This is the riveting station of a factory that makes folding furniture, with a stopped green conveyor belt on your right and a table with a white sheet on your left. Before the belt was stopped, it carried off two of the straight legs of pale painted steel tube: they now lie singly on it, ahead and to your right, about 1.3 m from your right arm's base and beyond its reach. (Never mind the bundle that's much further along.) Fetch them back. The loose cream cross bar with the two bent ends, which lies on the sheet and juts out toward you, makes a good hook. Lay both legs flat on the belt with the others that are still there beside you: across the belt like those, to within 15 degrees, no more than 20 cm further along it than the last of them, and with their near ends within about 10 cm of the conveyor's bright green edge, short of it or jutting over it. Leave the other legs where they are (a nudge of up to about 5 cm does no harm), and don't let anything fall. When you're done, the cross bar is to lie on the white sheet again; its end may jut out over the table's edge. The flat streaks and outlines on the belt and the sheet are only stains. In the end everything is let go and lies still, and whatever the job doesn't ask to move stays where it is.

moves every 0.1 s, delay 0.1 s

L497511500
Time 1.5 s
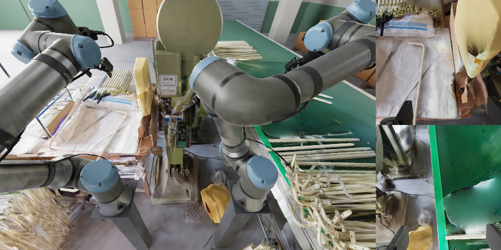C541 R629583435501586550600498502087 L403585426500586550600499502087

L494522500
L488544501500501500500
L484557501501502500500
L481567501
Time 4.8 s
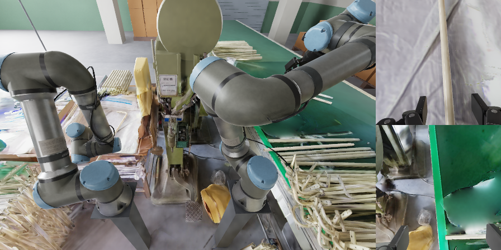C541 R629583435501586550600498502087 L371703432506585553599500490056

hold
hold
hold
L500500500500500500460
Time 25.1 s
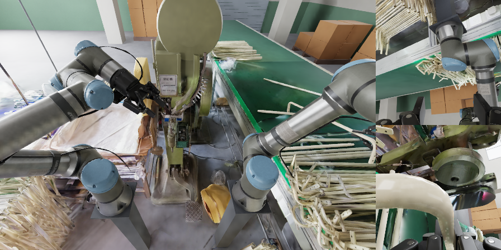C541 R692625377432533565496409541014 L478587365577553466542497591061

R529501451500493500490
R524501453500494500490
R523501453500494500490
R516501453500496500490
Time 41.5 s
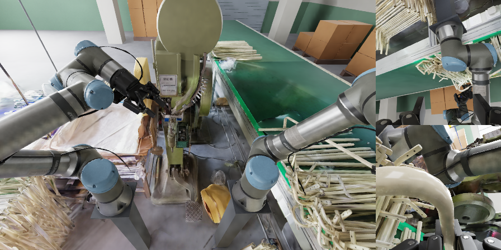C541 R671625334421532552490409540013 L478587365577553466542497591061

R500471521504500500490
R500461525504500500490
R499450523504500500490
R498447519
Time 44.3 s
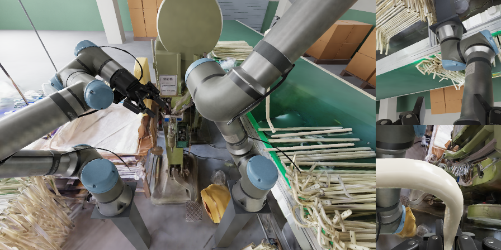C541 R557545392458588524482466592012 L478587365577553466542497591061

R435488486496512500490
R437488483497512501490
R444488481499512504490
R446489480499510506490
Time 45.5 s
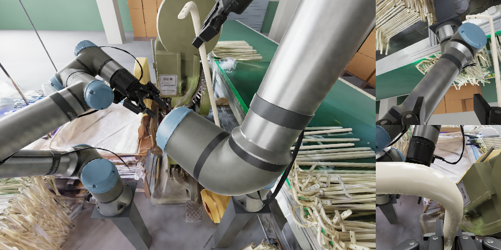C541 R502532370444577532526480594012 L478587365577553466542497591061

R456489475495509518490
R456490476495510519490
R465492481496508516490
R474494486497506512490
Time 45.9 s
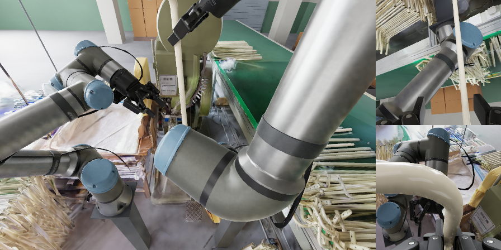C541 R487529362432565535540493591012 L478587365577553466542497591061

R488497493499503506490
R495499497500501503490
hold
hold
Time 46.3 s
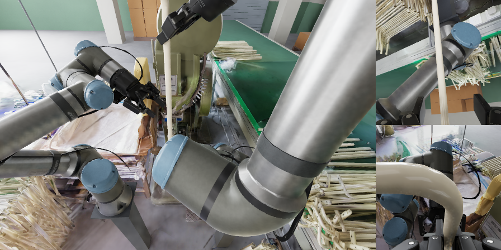C541 R484528360430561535542496591012 L478587365577553466542497591061

hold
hold
R495499502500500499490 L500500500500500500472
R490500504500501498490 L500500500500500500472
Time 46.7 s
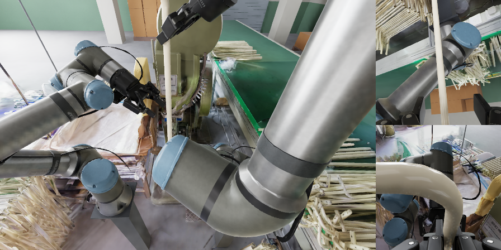C541 R483528360430562536542496591012 L478587365577553466542497591053

R483500509500501497490 L500500500500500500473
R478501512500500496490 L500500500500500500487
R478499513501500497490
R480500511
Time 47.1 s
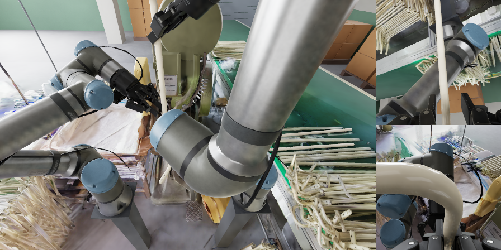C541 R476528364433565536542493590012 L478587365577553466542497591033

R487500507
R491500506
R497499503
R499499502
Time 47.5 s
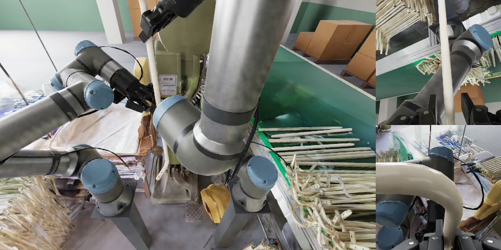C541 R472528366433564537543493590012 L478587365577553466542497591033

hold
hold
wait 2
L500500500500500500467
L500499500500500500467
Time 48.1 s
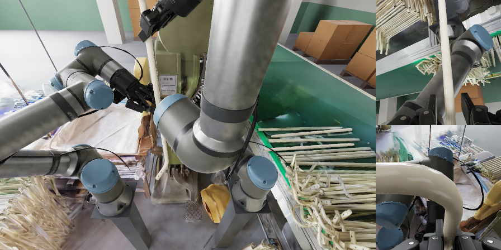C541 R472528366433564537543493590012 L478587365577553466542497591032

L500500500500500500468
L500500500500500500482
L500500500500500500488
L500500500500500500488
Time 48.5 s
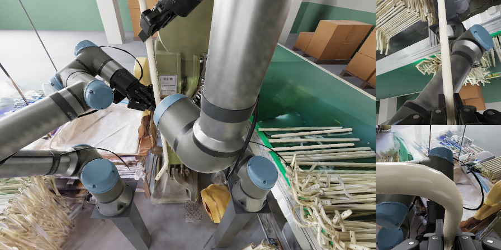C541 R472528366433564537543493590012 L478587365577553466542497591012

L500500500500500500488
hold
R500500500500500499540
R500500500500500499540
R504496497500500500540
R508492495500500501540
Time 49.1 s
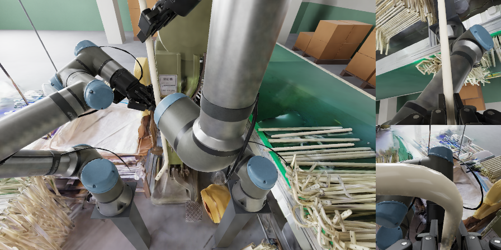C541 R472528366433565537543493590035 L478587365577553466542497591012

R518483490500500500531
R525476487500500500519
R530471483500500500507 L489498503504498501490
R530470483 L478496505508495503490
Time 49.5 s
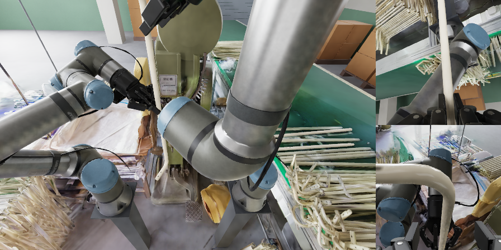C541 R482519361433565537543493590066 L476587366577555468541495591012

R523477487 L458493513515491506490
R515484491 L446493518520489509490
R506494497 L438497526523489513490
R502498499 L440502530522490515490
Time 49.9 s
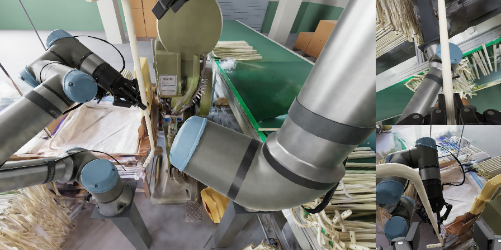C541 R487513358433564537543493590066 L459585372574567490532479592012

L444508538520493517490
L446510543518495518490
L450514548516498519490
L452515550514499519490
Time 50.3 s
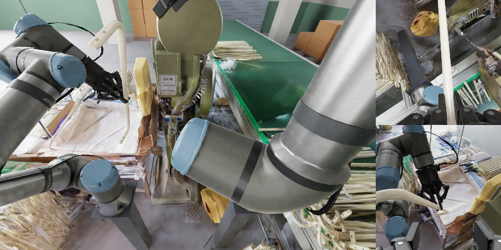C541 R487513358433564537543493590066 L439589387557581513532464588012

L455518552512501517490
L456520553510501516490
L457523553509503514490
L458524552508504514490
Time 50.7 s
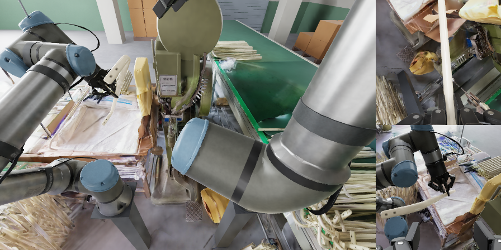C541 R487513358433564537543493590066 L423596406539589524541460582012

L457528549507505512490
L457532547506504512490
L456536543506505510490
L456537541506506509490
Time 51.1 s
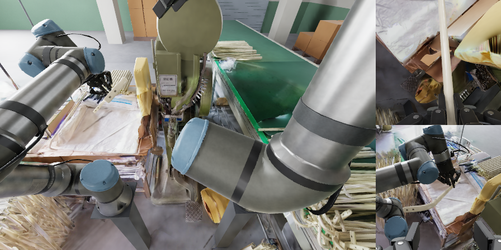C541 R487513358433564537543493590066 L407607424527592530552460575012

L455541536505507508490
L455543533505507508490
L455547526505507507490
L455548523506507507490
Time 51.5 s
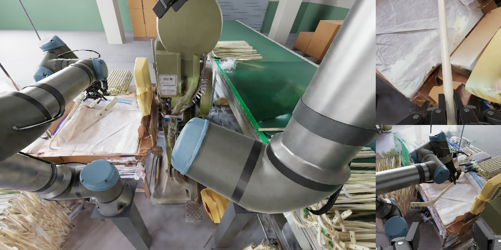C541 R487513358433564537543493590066 L391622436521592534562461567012

L455551516507508506490
L456553512507509506490
L458556504507511506490
L460557500508511507490
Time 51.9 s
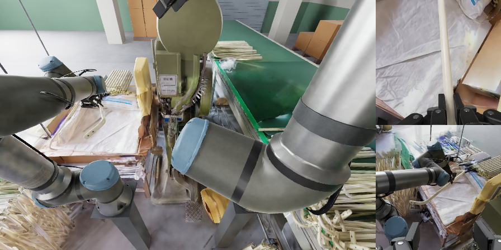C541 R487513358433564537543493590066 L374642441518590540573460556012

L465559493509513508490
L468560488510514509490
L478560483510518511490
L485558480510519513490
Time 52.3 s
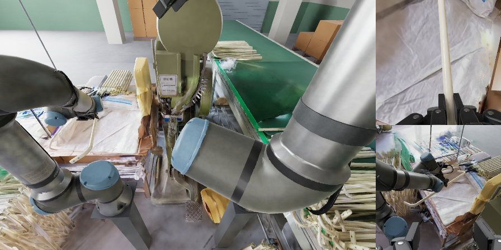C541 R487513358433564537543493590066 L362664438516586548585464537012

L499553482509521515490
L506548484507521517490
L516541491505521518490
L521537495503521519490
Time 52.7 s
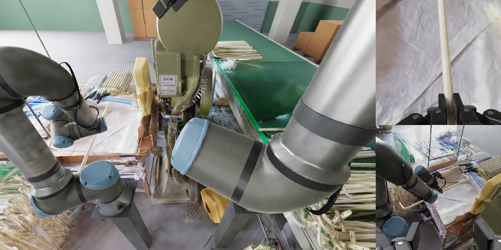C541 R487513358433564537543493590066 L363682432512584553598481509012

L522534500502517516490
L518534501501514514490
L511534502500508508490
L506535501500504505490
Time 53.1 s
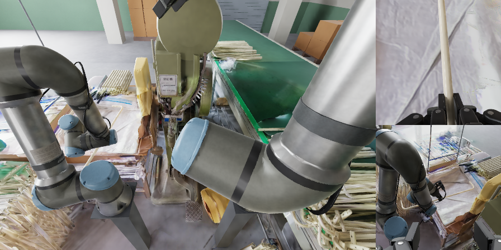C541 R487513358433564537543493590066 L370694432506585553600499490012

L502530500
L501526500
L500516500
L500510501
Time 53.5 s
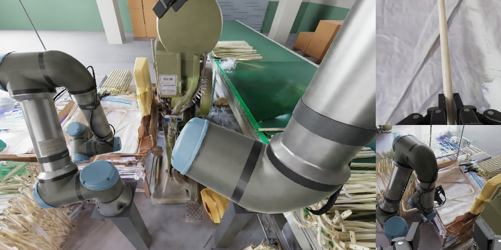C541 R487513358433564537543493590066 L371704432505585553599500490012

L500503501
hold
hold
hold
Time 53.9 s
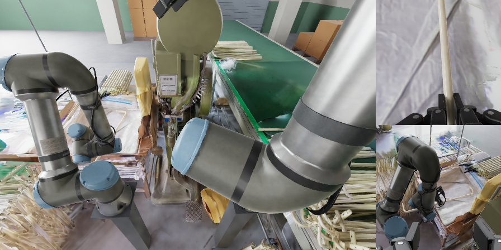C541 R487513358433564537543493590066 L371705432505585553599500490012

L500501500500500500536
L500502500500500500536
L500502500500500500536
L500501500500500500526
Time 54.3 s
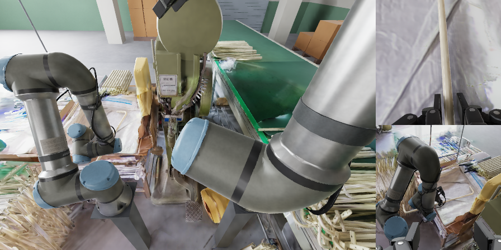C541 R487513358433564537543493590066 L371705432505585553599500490033

L500495497500500500514
L500491494
L499479488
L498472484
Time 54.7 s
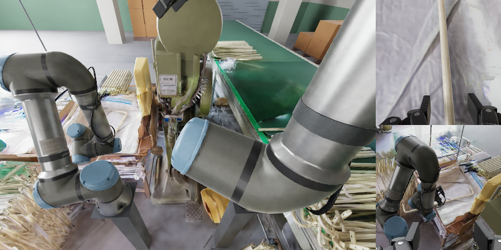C541 R487513358433564537543493590066 L371702431505585553599500490048

L498460483
L498457483
L498452485
L498452486
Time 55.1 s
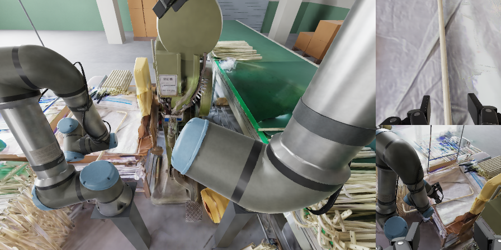C541 R487513358433564537543493590066 L370687424505585553599500490048

L499462490
L499473493
L500489497
L500495499
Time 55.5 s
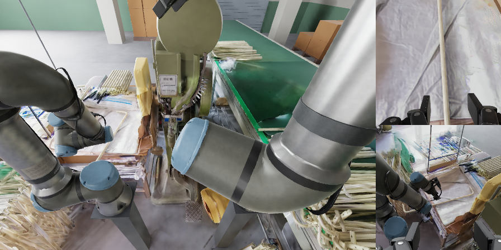C541 R487513358433564537543493590066 L370676422505585553599500490048

hold
hold
hold
hold
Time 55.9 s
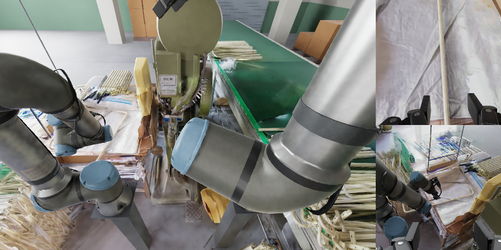C541 R487513358433564537543493590066 L370676422505585553599500490048

hold
hold
hold
hold
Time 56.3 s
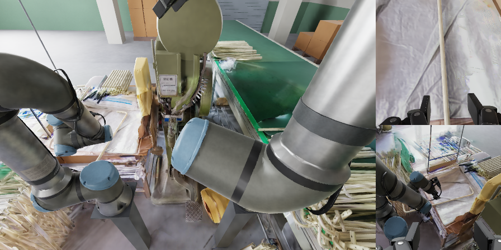C541 R487513358433564537543493590066 L370676422505585553599500490048

hold
hold
hold
hold
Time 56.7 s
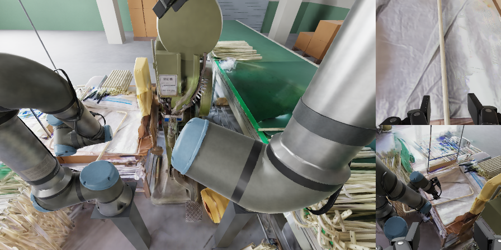C541 R487513358433564537543493590066 L370676422505585553599500490048

done
